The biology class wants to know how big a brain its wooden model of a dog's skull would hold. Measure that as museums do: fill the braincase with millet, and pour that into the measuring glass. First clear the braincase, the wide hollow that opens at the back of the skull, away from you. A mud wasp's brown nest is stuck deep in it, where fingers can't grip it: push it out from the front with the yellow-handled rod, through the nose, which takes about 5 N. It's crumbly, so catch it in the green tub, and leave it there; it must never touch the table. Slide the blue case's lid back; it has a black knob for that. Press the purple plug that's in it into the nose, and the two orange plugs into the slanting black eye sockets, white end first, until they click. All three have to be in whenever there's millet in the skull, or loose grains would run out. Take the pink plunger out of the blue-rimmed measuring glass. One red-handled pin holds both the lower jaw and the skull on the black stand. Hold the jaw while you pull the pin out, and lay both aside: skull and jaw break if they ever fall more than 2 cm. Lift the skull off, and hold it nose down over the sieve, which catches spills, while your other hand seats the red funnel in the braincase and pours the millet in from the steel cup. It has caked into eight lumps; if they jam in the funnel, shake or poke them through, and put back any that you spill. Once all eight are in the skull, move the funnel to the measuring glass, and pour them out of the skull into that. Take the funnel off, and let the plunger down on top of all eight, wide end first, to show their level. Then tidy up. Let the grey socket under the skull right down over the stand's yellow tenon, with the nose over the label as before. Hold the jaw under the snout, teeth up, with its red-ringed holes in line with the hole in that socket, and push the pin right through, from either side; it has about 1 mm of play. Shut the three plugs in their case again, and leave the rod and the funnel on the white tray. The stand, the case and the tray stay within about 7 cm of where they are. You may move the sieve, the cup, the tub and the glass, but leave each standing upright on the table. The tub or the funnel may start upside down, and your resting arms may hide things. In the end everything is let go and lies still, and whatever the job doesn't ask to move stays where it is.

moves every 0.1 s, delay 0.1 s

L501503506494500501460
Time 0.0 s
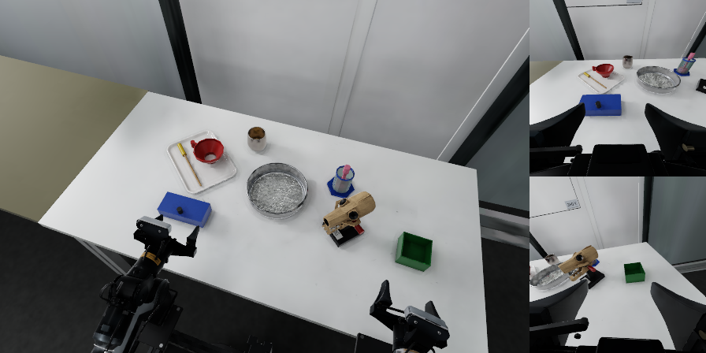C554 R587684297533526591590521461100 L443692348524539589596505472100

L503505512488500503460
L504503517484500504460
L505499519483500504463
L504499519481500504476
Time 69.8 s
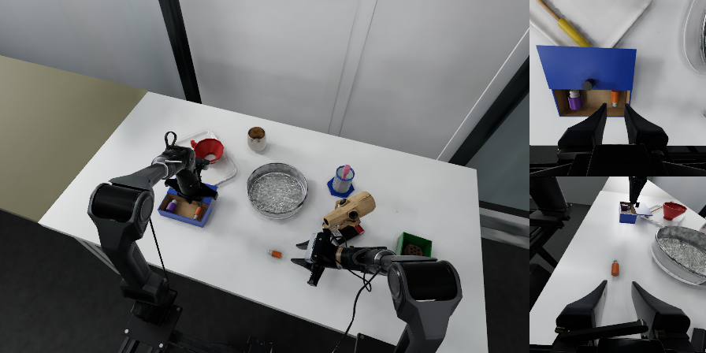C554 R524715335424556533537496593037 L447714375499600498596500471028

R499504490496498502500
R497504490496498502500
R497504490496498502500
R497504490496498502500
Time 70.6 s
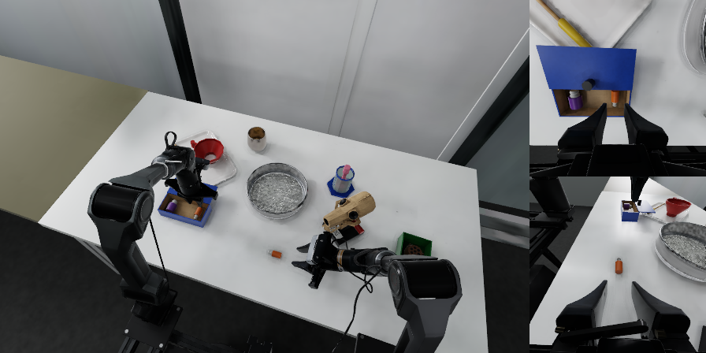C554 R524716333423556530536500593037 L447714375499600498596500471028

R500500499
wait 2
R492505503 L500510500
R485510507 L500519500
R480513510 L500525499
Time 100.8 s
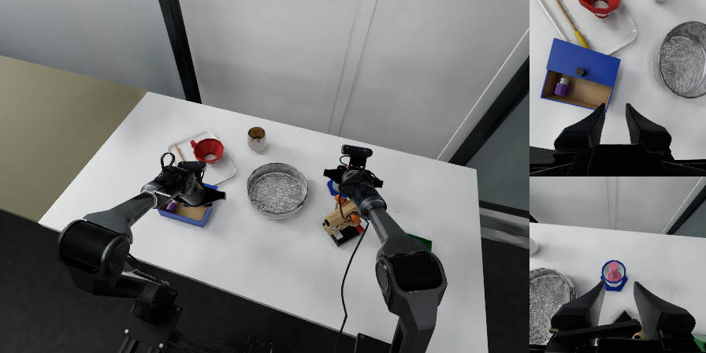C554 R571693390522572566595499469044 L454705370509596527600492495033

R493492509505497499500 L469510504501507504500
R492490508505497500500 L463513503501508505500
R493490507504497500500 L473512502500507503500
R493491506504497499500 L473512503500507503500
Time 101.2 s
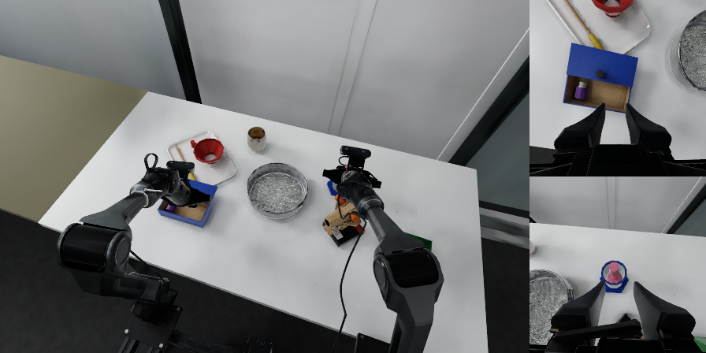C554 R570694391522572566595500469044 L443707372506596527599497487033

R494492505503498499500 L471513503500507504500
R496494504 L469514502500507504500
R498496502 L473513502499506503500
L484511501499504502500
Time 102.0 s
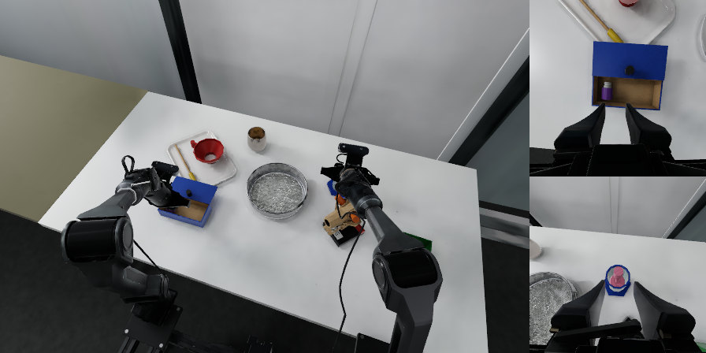C554 R569692392521570569596500471044 L428711373502596526597505475033

L492508501
L493508500
L493508501500501500500
L493508501
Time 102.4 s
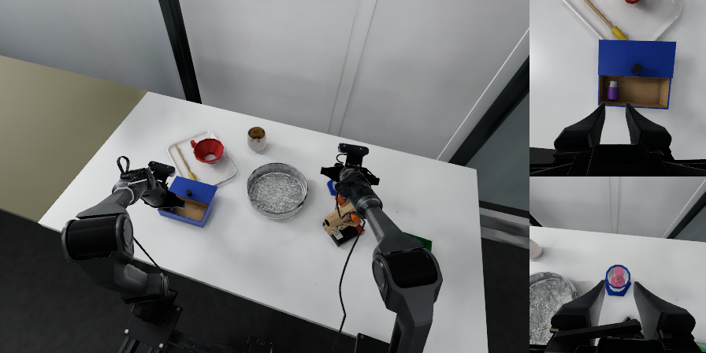C554 R569692392521570569596500471044 L425711374501596526596507473033

L495507501
L498507500
L501506500
L501506500
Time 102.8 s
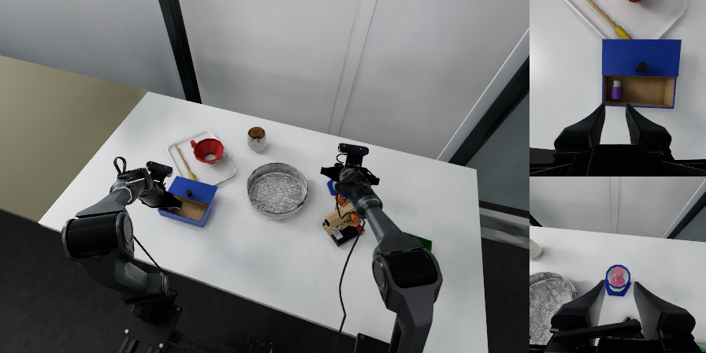C554 R569692392521570569596500471044 L423712374500596527596507472033

L501506500
L502506500
L501505499
L501503499
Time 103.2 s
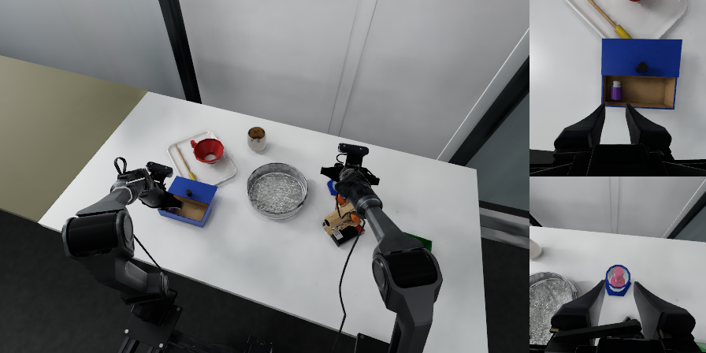C554 R569692392521570569596500471044 L423713374501596527596507473033

hold
hold
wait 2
R501507506500499500500 L501509503500501500500
R503513513500498500500 L501518506
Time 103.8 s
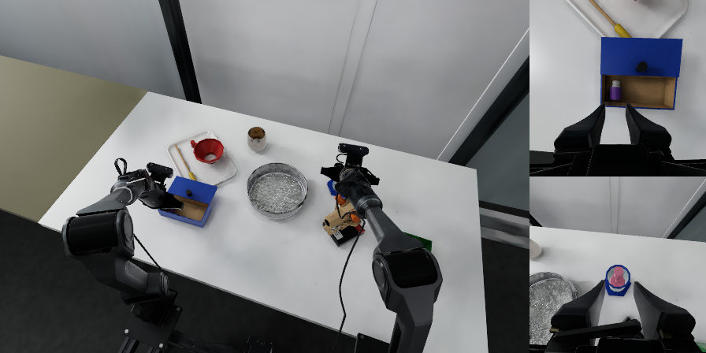C554 R569692393521570569596500471044 L423714374501596526596506473033

R503517517 L501523508500502501500
R504517517500498500500 L501522508
R506514515 L502518508
R506509510 L503510505
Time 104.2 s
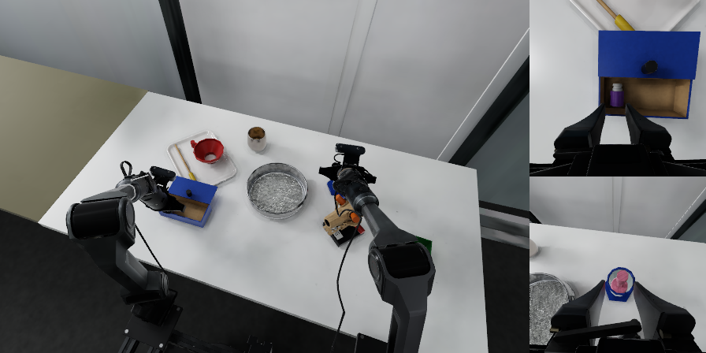C554 R568697397520570569596499473044 L423721376501597526596506472033

R505507509 L502508504
R504507508 L502508503
R504507508 L502509503
R505507508 L503509503
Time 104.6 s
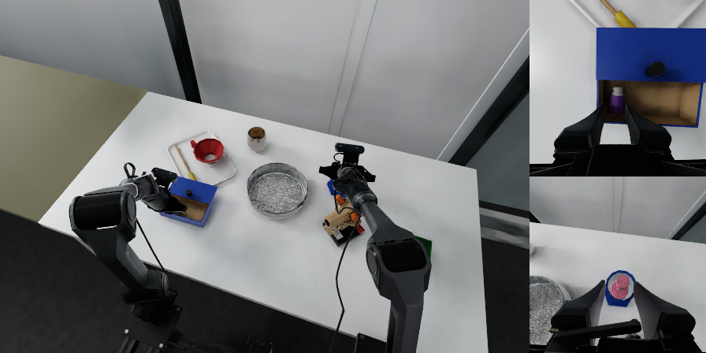C554 R569700400520570569596499473044 L423724377501597526596507472033

R505507507 L503507503
R505506507 L502506503
R505506507 L502506502
R504505505 L502505501
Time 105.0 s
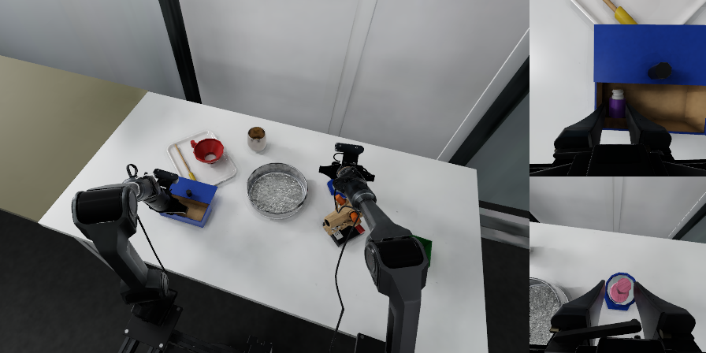C554 R569702401520570569596499473044 L423727378501596526596507472033

R504503503 L502503501
R504502502 L501502500
R504501502
R504501502
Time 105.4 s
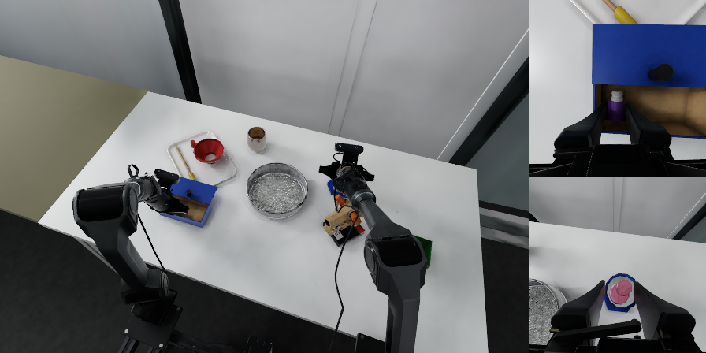C554 R569702402520570569596499474044 L423727379501596527596507472033

R504501502
R503501501501500501465 L501500499499501500481
R502501501501499501465 L501500499499501500481
R500501500500500501480 L501500499499501500488
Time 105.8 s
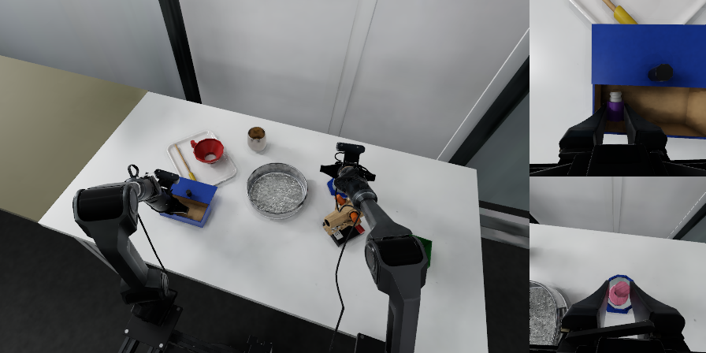C554 R570702403519569570596500473025 L423728379501596527596507472026

R500502499499500500490 L501500499500501500488
R500502499499500500490 L501500499500501500488
R500501499500500500490
hold
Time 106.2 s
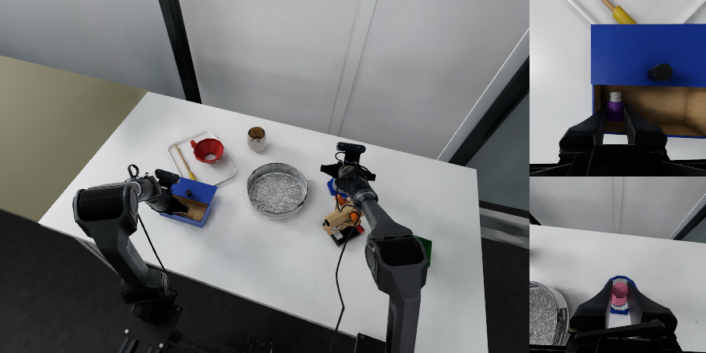C554 R570702403519569570596501474019 L423728379501596527595507471026

hold
hold
hold
R500487499
R500473498
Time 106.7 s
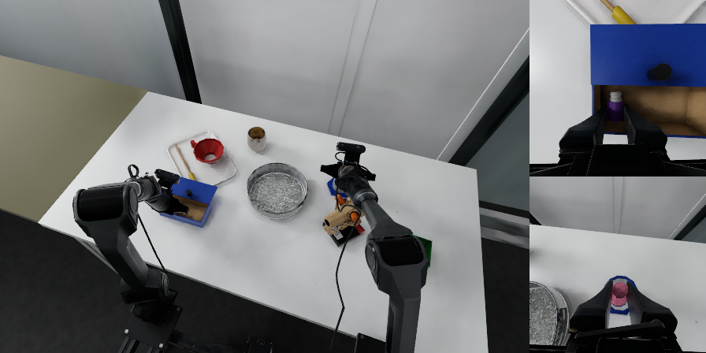C554 R570702403519569570596501474019 L423728379501596527595507471026

R500459498
R500446499
R500445500
R501451500
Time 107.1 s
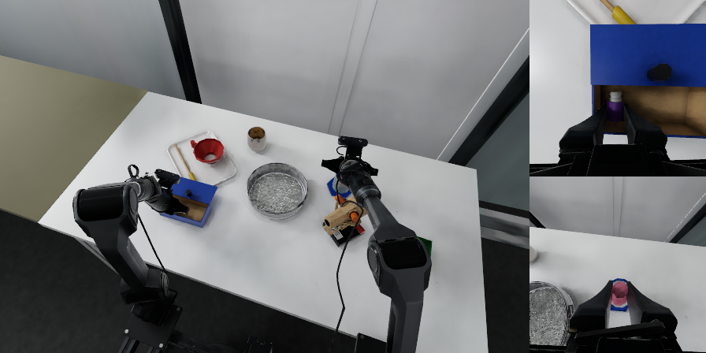C554 R570694402518570569596500474019 L423728379501596527595507471026

R501459499
R501463499
R494464500501499500490
R487463502501498500490
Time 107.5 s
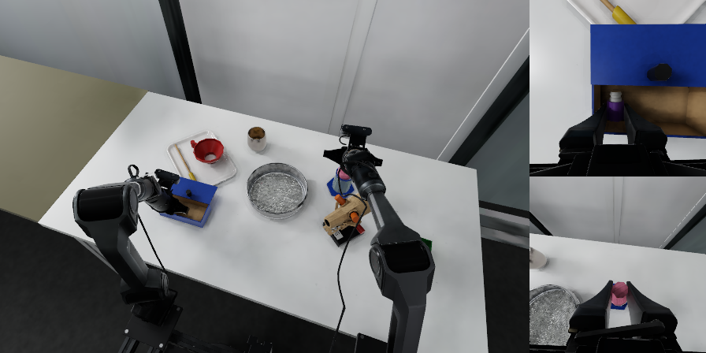C554 R570684403519571568596500474019 L423728379501596527595507471026

R474465503502496500490
R462470504502494500490
R455477504501493500490
R458497509500493500490
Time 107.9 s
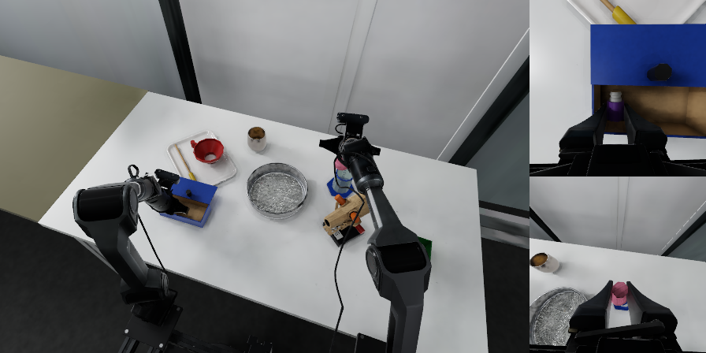C554 R564673404517569571597501477019 L423728379501596527595507471026

R464513514499494500490
R468522517499495500490
R477530517499497500490
R482532517
